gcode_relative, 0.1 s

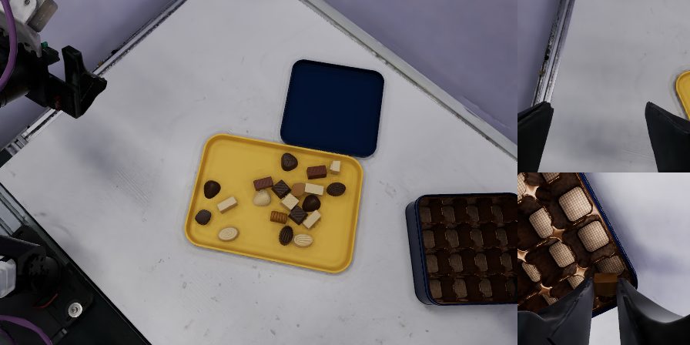R 542 -302 80, 55 15 -82, 25 -97 -1, 20. L 293 421 223, 84 17 -51, 20 -98 0, 86. Camera 247 -6 762, 19 20 -96, 68 -73 -2

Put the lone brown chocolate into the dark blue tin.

T1 G91 G1 X0.3 Y0.0 Z-1.7 A0.1 B-0.2 C-0.1 S8.6
